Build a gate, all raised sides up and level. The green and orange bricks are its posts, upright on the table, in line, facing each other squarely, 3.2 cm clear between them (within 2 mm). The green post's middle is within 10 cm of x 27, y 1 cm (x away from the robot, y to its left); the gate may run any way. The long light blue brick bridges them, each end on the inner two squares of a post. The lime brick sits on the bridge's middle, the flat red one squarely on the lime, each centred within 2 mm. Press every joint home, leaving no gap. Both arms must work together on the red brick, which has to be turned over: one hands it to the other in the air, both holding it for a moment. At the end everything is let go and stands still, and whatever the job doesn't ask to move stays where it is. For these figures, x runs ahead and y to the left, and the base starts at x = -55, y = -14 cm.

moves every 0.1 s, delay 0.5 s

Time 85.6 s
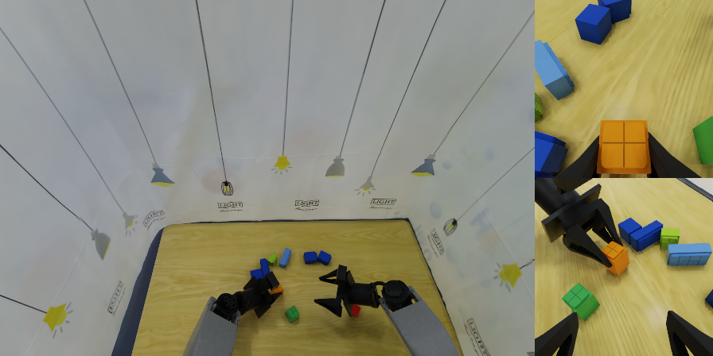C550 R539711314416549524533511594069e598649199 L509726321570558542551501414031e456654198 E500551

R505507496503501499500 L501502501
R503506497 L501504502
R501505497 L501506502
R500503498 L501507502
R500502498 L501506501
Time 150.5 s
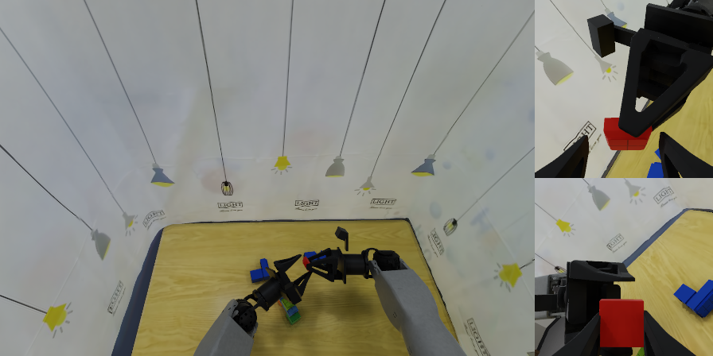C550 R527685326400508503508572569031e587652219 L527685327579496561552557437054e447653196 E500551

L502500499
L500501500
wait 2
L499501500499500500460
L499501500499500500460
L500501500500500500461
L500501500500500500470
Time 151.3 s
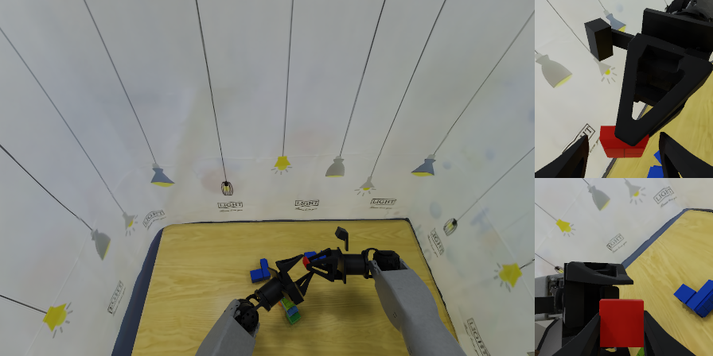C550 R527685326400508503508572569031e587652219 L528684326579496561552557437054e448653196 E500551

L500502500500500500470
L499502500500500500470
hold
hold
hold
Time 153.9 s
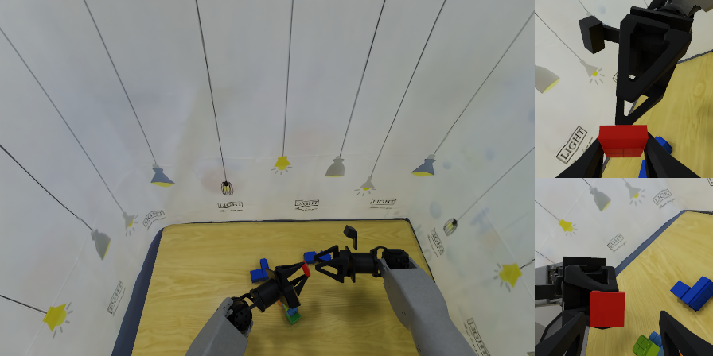C550 R536681327400508504509571570058e593651219 L525684321585508551537562430031e441652196 E500551

R505499498e515496499 L494496500502510516490
R499504497e513497500 L494496499502511517490
R498504497 L496495499502511516490
R503502500 L496497499502510516490
L496498500503509517490
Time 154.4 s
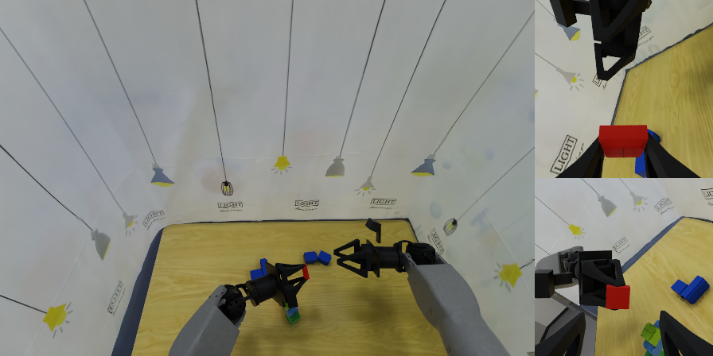C550 R548672326400509504509570571058e602649218 L526681319589522539516566426031e432650201 E500551

R500502499 L496498499503509517490
R499502499e509498501 L496498499503509517490
R499502499e510497502 L495499500504508518490
R502503500 L495501501504507518490
R503501502 L497501500504506518490
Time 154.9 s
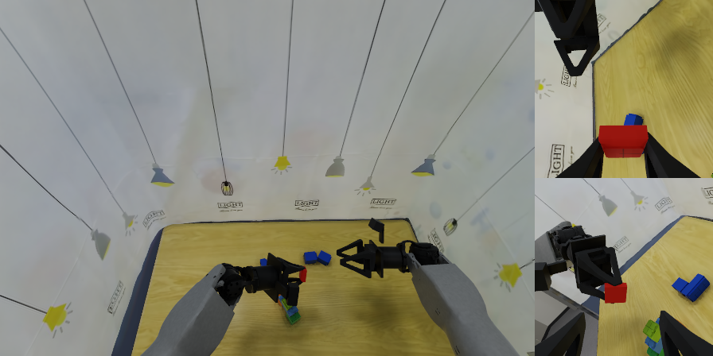C550 R547673326400509504509571570058e606647217 L524681317585548522481567428031e423648211 E500551

L497502500504506518490
R498501499 L497503499504506517490
R499501499 L496505500505505518490
Re508498501 L495507500505504518490
Re508498502 L497507499505504518490
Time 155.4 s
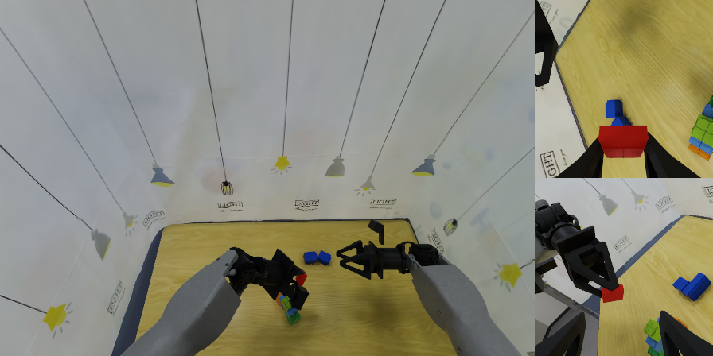C550 R547673325400508504509571570058e608646217 L522682315567573514450558436031e420646221 E500551

L497508499506503518490
L498509499506502518490
L500510498506501517490
L501511499507501517490
L499515499507500517490
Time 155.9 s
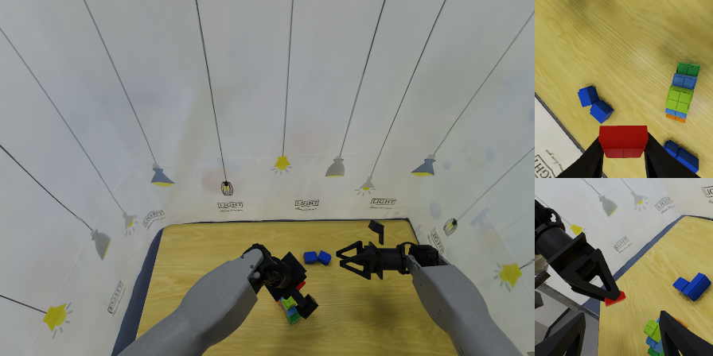C550 R547674324400508503508572569058e609646217 L519686312540591514427541445031e421646229 E500551

R499502500 L499516498507499517490
L499519498508498517490
L500520497509498516490
Re506499502 L501521497507498513490
Re506499502 L501519498505498510490
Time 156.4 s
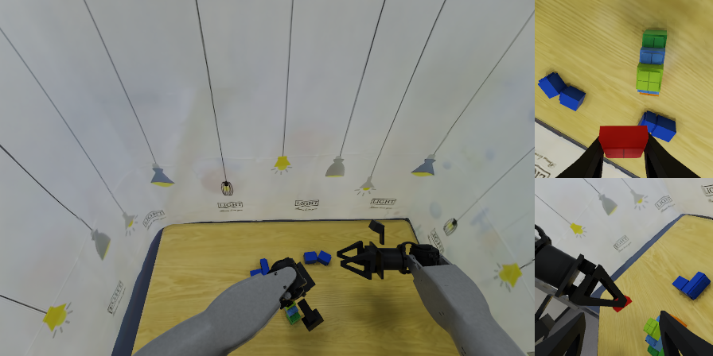C550 R547673325400508504509572569058e610646217 L517693310509597524415520451031e425646233 E500551

R502502500 L500516500505498508490
L500512501504498506490
L500508500503499504490
L502507501
L501507502
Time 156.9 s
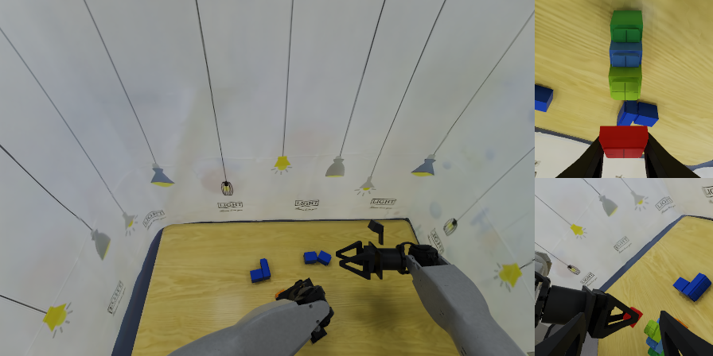C550 R547674325400508503508572569058e611645217 L515703308481591537414502449031e431648234 E500551

L501507501
L501507501
L502508501e506504493
L502507501e506504493
L503505498
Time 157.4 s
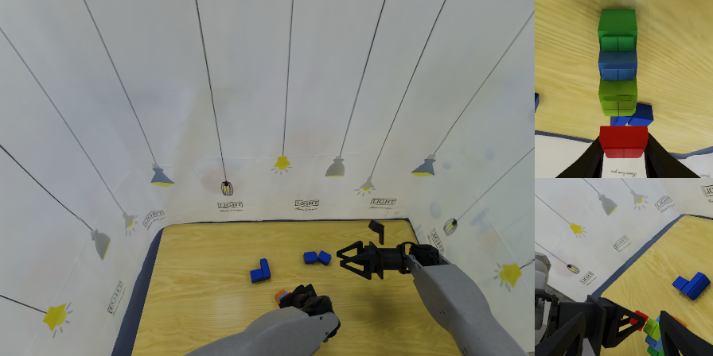C550 R547674325400509504509571569058e612645218 L515707308475589539414499448031e434649234 E500551

L502503498
L502502500
L501501500
hold
hold
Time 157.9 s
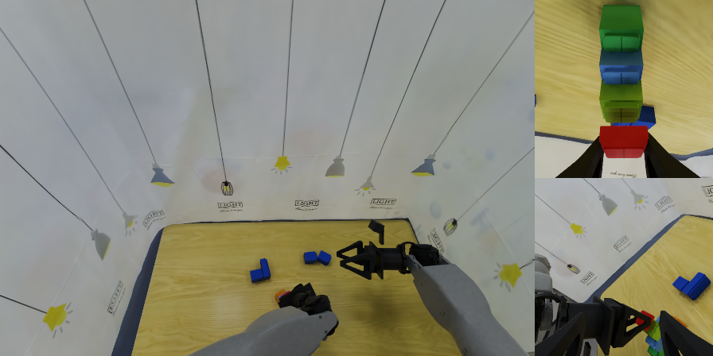C550 R547673325400508504508571569058e612645218 L515709309475588540415500448031e436650233 E500551

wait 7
L502505499
L504509499499501499490
L504510499
L500509499
L499508498
L499507496
L498508495499500501490
L497511494e503504492
L497510494e503504491
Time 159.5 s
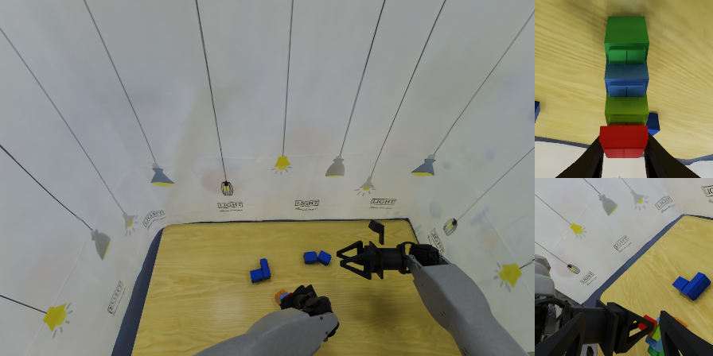C550 R547673325400508504509571569058e612645218 L516712309476589540414500449031e436650232 E500551

L498510493
L499510494
L500507496
L500504497
L499505497
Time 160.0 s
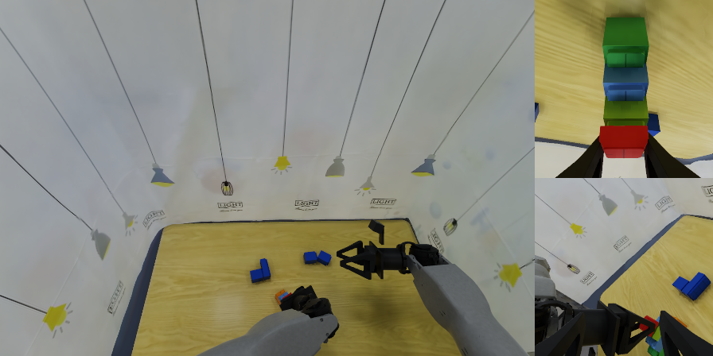C550 R547673325400508504509571569058e612645218 L516712309476588541414500449031e437650231 E500551

L499505497
L499505497
L499505497
L499505497
L499506497
L499505497
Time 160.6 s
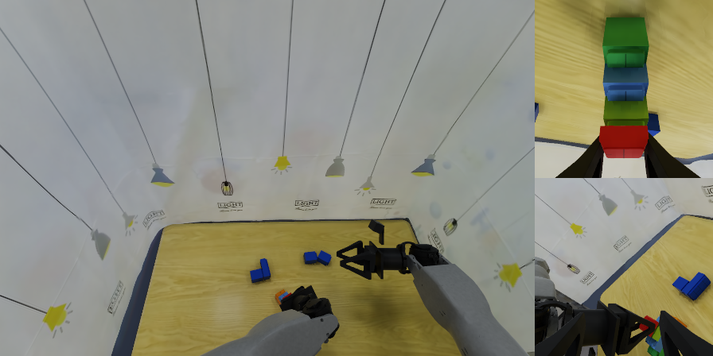C550 R547673325400508504509571569058e612645218 L516712309476588540414500449031e437651231 E500551

L499505497
L499505497
L499504497
L499504497
L499505497
L499504498
L500504498
L500504497
L500504497
L499504498
L498504498
L496504498
L496503497
L496502497
L497505496
L495507496
L495507497
L496507497e500503493
L496507497e501503493
L497504498
L497501500
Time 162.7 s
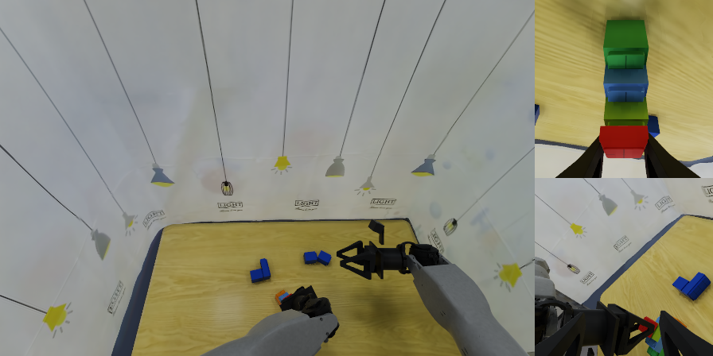C550 R547673325400508504509571569058e612645218 L516712308477589540414500449031e437651230 E500551

L498502499
L498502499
L498502500
L497502500
L498502499
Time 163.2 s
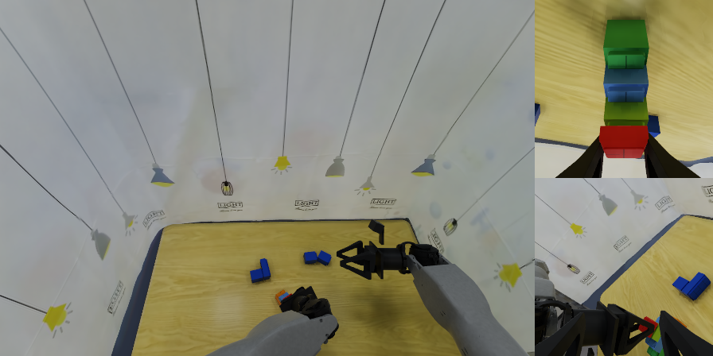C550 R547673325400508504509571569058e612645218 L516712308477589540414501449031e438651229 E500551

L498502499
L498502500
L498502500
L498502500
L498502500
L499502500
L499502500
L499502500
L499502500
L499502500
L497502500
L496503500
L495505498
L495508497
L495508497
L495508497
L497505497
L499501500
L500498501
L499498501e502503496
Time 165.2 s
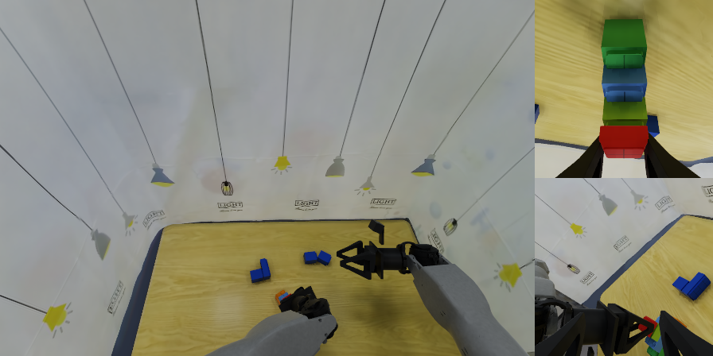C550 R547673325400508504509571569058e612645218 L515713308477589540414500450031e437651229 E500551

Le502503496
hold
L502499502
L502499502
L503499502
L502499502
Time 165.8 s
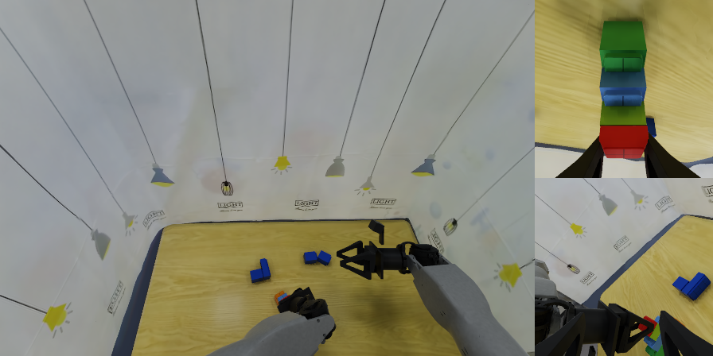C550 R547673325400508504509571569058e612645218 L514713308476589539414499449031e437651228 E500551

L501499501
L501500501
hold
hold
hold
L501500501500500499525
L501500501500500499525
L501501501500500500521
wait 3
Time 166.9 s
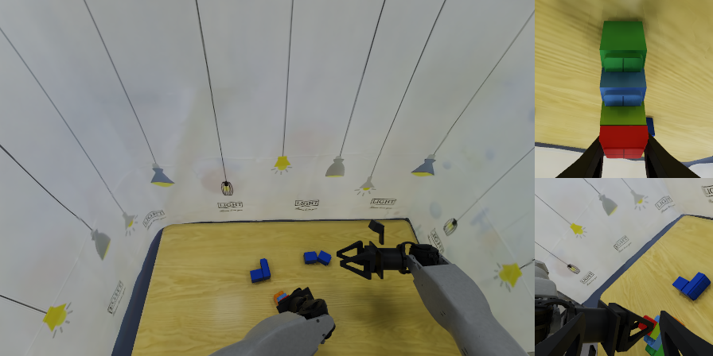C550 R547673325400508504509571569058e612645218 L514713308476589539414499449033e437651227 E500551

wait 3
L500494498
L501487497
L504478496
L504474495
L505466493
L504461492e503504490
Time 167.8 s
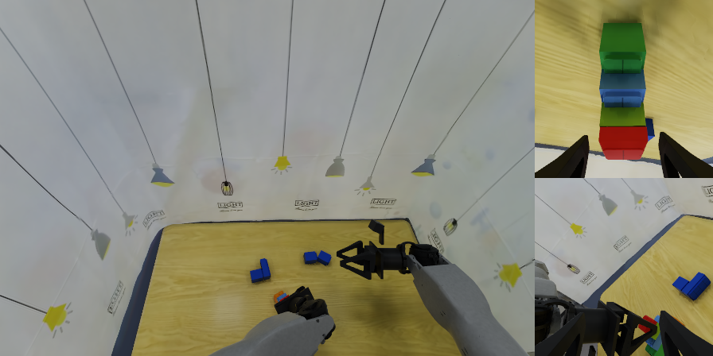C550 R547673325400508504509571569058e612645218 L514713307476589539414499449053e437651227 E500551

L503476496e504504490
L502495496
L503504495
L502502498
L502501500
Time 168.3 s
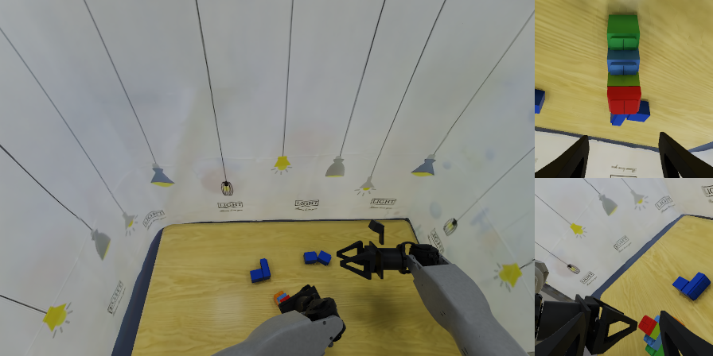C550 R547673325400508504509571569058e612645218 L516697305476589539414499449053e437651227 E500551

L502501500
L501502500
L501502500
hold
hold
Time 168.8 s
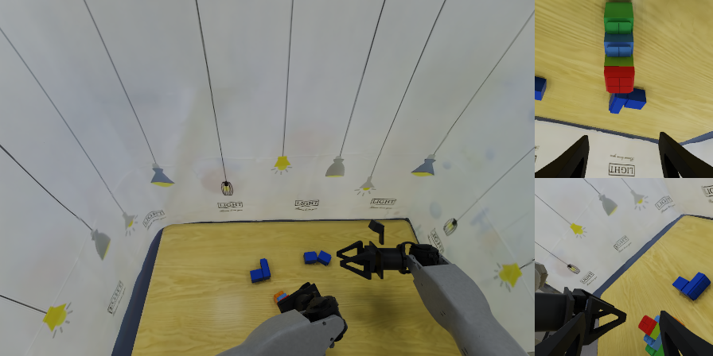C550 R547673325400508504509571569058e612645218 L515695304475589539414499449053e437651225 E500551

hold
hold
hold
hold
hold
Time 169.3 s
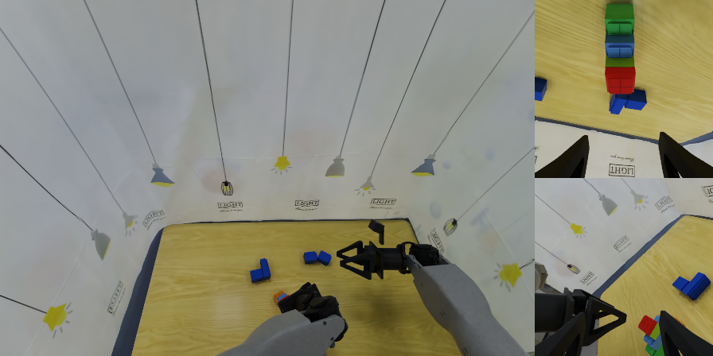C550 R547673325400508504509571569058e612645218 L516695304475589539414499449053e437651225 E500551

hold
hold
hold
hold
hold
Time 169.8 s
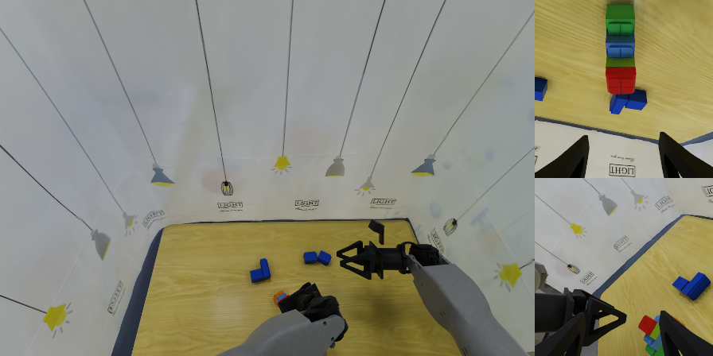C550 R547673325400508504509571569058e612645218 L516695304476589539414499449053e438651225 E500551

hold
hold
hold
hold
hold
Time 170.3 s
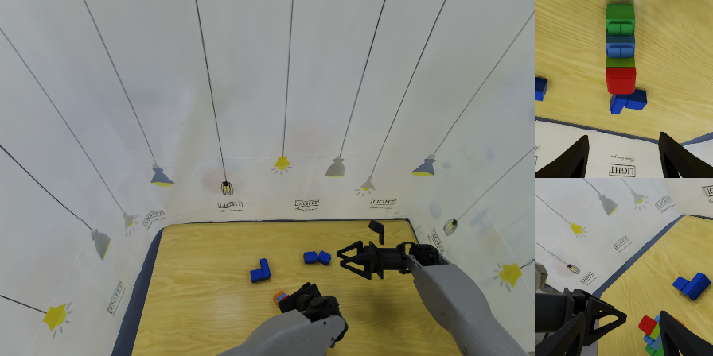C550 R547673325400508504509571569058e612645218 L516695304476589539414499449053e438651225 E500551

done
